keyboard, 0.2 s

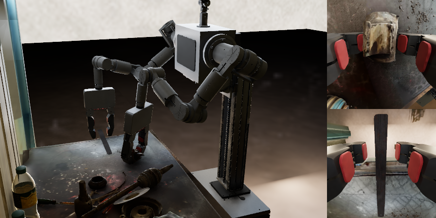R -377 856 1899, 0 100 -1, 95 1 32, 81. L -153 836 1570, -14 99 10, 55 0 83, 59. Base. Camera 856, 0 34 94, 100 0 0

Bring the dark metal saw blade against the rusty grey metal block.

R> z25 L> x11
